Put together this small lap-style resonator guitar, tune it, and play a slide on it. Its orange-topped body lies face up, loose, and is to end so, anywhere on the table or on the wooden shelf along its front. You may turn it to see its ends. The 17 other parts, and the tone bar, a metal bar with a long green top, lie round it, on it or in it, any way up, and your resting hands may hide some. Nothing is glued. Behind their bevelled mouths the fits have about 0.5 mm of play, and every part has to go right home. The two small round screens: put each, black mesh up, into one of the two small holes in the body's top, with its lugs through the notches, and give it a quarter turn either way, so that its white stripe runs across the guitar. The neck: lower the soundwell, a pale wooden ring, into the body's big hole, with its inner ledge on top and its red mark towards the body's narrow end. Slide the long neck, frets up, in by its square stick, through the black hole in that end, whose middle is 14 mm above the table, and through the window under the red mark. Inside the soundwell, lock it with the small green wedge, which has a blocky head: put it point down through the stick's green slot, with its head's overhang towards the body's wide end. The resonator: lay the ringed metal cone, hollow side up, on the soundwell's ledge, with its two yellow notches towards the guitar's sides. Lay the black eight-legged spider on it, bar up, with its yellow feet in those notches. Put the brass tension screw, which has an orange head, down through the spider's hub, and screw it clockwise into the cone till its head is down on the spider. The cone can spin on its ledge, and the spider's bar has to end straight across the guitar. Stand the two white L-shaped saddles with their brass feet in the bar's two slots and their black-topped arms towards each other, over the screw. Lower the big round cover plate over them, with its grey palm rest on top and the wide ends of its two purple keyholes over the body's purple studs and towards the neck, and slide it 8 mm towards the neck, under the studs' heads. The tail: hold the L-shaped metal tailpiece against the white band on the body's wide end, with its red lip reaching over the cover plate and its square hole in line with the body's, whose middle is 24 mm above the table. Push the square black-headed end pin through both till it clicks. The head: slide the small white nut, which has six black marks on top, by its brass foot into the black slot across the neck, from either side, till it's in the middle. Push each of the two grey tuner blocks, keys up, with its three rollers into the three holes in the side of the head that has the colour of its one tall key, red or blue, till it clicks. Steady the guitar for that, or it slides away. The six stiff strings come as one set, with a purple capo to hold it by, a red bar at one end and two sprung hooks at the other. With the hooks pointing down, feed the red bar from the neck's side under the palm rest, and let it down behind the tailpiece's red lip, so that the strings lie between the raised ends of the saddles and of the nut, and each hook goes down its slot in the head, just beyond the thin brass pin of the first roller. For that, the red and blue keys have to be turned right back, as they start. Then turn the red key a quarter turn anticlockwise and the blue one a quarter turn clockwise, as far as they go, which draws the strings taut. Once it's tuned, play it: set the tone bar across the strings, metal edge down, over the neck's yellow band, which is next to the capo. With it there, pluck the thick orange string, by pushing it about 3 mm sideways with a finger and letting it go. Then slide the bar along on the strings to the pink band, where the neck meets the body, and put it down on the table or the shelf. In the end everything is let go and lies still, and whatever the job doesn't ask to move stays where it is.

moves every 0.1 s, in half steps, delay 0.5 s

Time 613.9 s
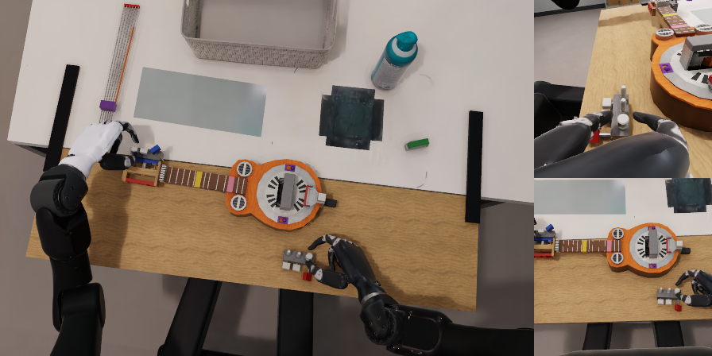C579 R522749256414550509517512598022e595682215 L433736311572570495510497599019e411733230

R488506502
R492506501
R496504501
hold
hold
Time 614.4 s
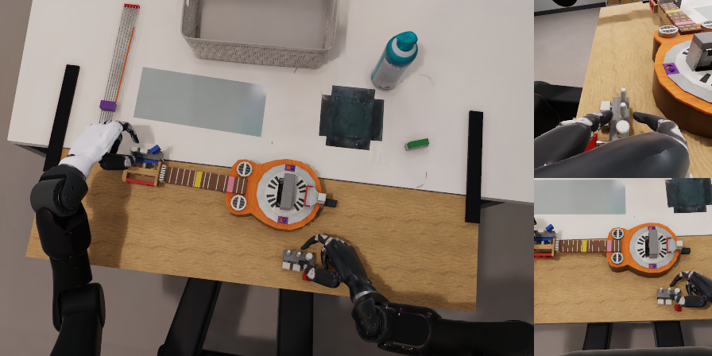C579 R518752257414550509517512598022e592685217 L433736311572570495510497599019e411733230

hold
hold
R500500502500500498477
R500500502500500498477
hold
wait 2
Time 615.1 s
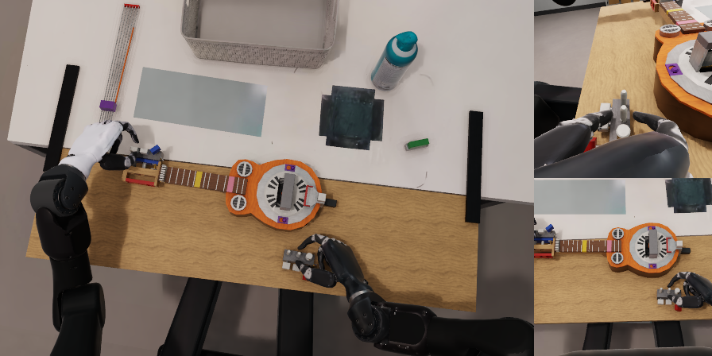C579 R517753257414550509517512598022e591686218 L433736311572570495510497599019e411733230

hold
R500492500
R500484500
R500472500
R500464502
R501458504
R501458506
R501472504
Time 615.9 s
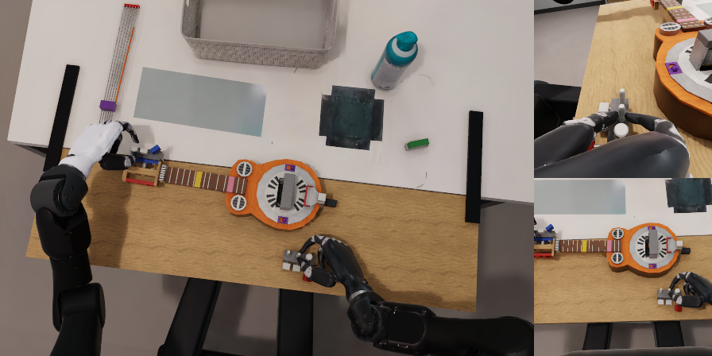C579 R517752257414551508517513598006e591685219 L433736311572570495510497599019e411733230

R503486504
R502494502
R502496502
R502496502
hold
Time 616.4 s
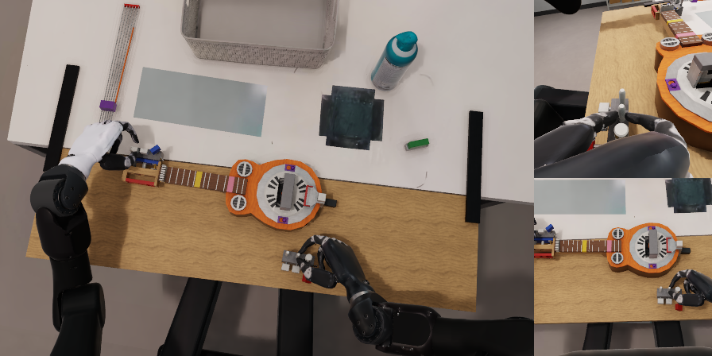C579 R516746257414551508516513598006e592680219 L433736311572570495510497599019e411733230

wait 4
L518490484514510500507
L538478469526518499507
L553474455530522498505
L554476451530522498500
L536486465520516499500e492518467
Re493490509 L536486465520516499500e486516470
Re493488511 L541480460526518501500
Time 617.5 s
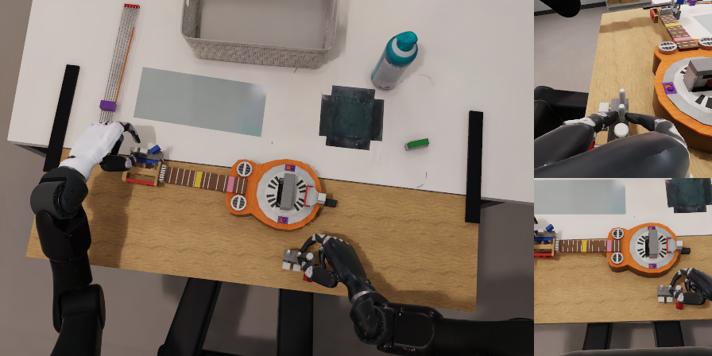C579 R517744257414551508517512598006e592679218 L435734309571570496514492599022e411734229

L530484470520514501500
L536486467518516500500
L545478462526520499500
L536484469520516499500
R493476507500498512499 L536486467518516500500e495508478
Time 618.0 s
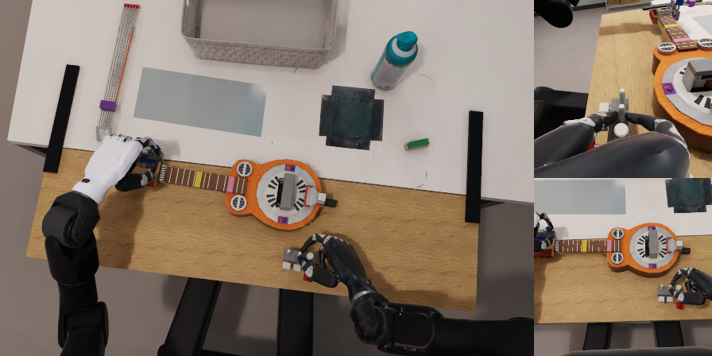C579 R517744257414551509517512598006e592679219 L446728300572569500528470591023e412739221

R486448514499494522499 L545476462526520499500e491508477
R492458515500496516499 L534484469520516501500
R488460528502500518499 L530488470516514502500
R472458534497500525499 L536480465522516499500
R474462530499500520499 L534480469520516499500
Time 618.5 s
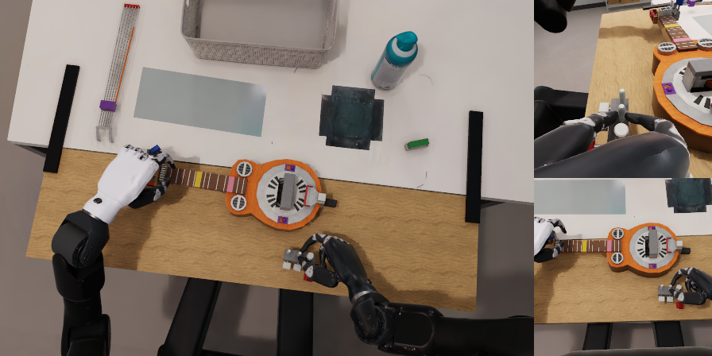C579 R516743257414550508516512598006e592678219 L454723293573569503540454580023e412743215

R470460532501498522499 L538482467520518499500e476498489
R460456533498496529499 L543476462526520499500e469494492
R469466528499498522499 L534486467520516501500
R469466528499498522499 L536486467520516501500
R464462533495496527499 L542478464524518501500e474490503
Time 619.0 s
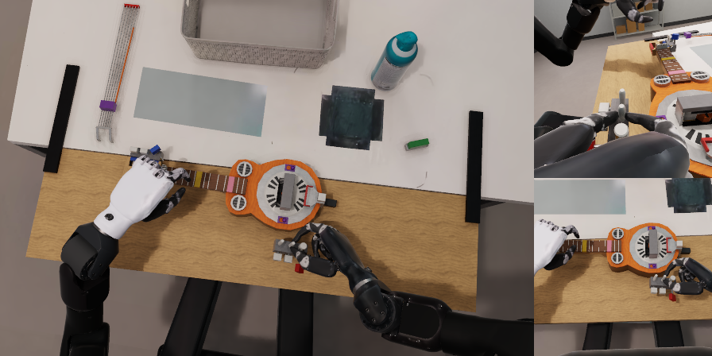C579 R512733262406533506512516598006e593675219 L463718285573568506550441564023e411744212

R469468526499496520499e492528503 L534482469520516499500e465484507
R473472524500498518499e494534501 L529490474516514502500
R476478519497498521499 L527488478518512502500
R476482519496498519499 L531486476518514502500e478484515
R478482515498498514499 L528488480514512500500e468480518
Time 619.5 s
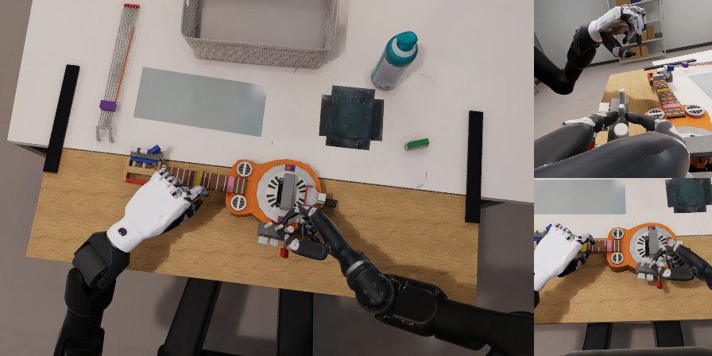C579 R505724270401514505508521598006e590676221 L472712278575565508556430544023e408743210

R481484513498498512499e494530499 L521498487510508503500
R485486510499498510499e497532496 L519504493506504501500
R489492508497500508499 L520504495504502499500e485488512
R491496505497498506499 L518504496504504499500e480484515
R489494506499498506499 L514506496504504503500
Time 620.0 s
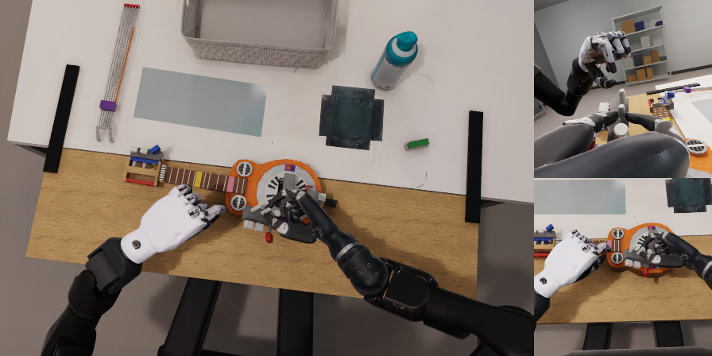C579 R499717276400498504503522597006e588681223 L480709271577563508560424527023e404741212

R491492507499500506499e496520499 L514506498504502501500
R489490506499498508499e496522497 L516504496504502499500
R494498501 L510504499e487488512
R498504498 L504502499e483486510
hold
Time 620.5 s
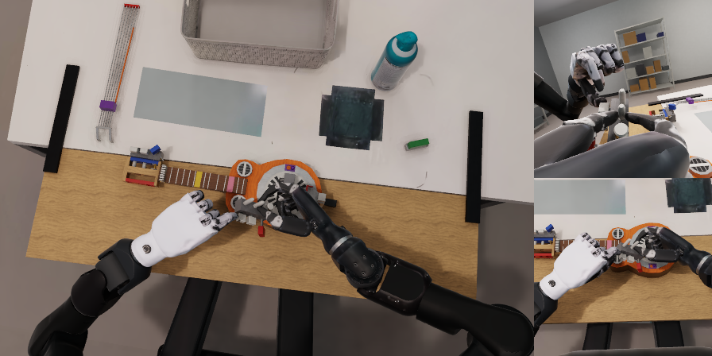C579 R496714278400491503501523597006e587686223 L484709269577563509561423520023e400738215

hold
hold
hold
hold
hold
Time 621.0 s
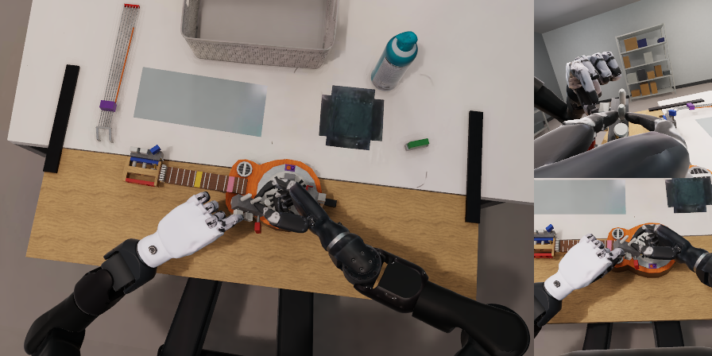C579 R494713280401487503500524597006e586688223 L486710269577563509561423518023e399737216

L508504501
L515508504502500502500
L519510506
L521508503502500500500
L516506500e498492512
L514508498e494490513
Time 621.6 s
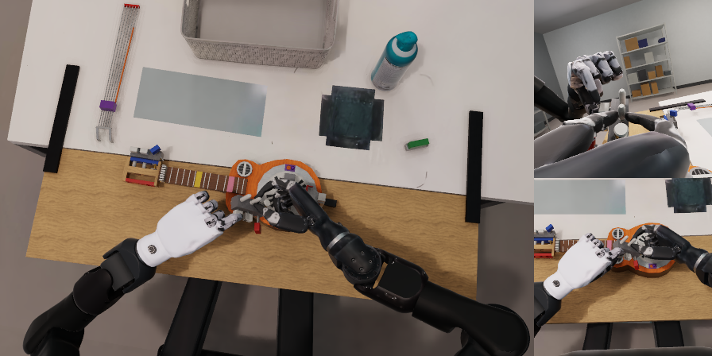C579 R494713279401487502499524597006e586688223 L486710269577563510561423518023e399737216

L512510500
L510510503
L508506501
L510504501
L508502499
